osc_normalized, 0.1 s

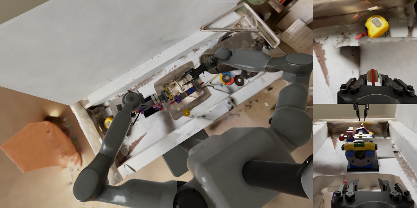R 452 -147 140, 3 88 -47, 100 -3 0, 46. L 447 282 170, 4 26 -96, 99 -14 0, 28. Camera 264 182 1069, 16 -9 -98, -52 -85 0

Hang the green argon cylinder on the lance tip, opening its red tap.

[0.000, 0.000, 0.000, 0.000, 0.000, 0.000, -0.03, -0.009, -0.003, 0.003, 0.012, -0.015, -0.163, 0.37]
